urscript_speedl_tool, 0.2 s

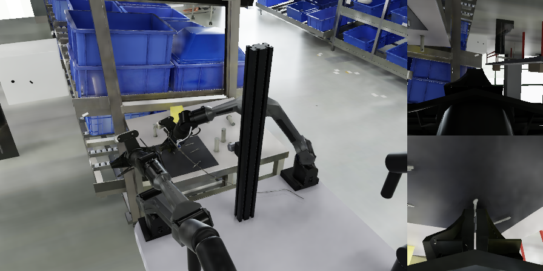R -136 853 1154, -33 87 37, -73 2 -69, 2. L -273 736 965, -48 42 77, -84 3 -54, 0. Camera 870, 0 56 83, 100 0 0

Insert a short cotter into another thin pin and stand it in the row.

speedl(in_tool([0.000, 0.001, 0.002, 0.00, 0.00, 0.00]), a=5) # right
rq_move(255) # right
speedl(in_tool([0.000, 0.000, 0.000, 0.00, 0.00, 0.00]), a=5) # left
rq_move(255) # left
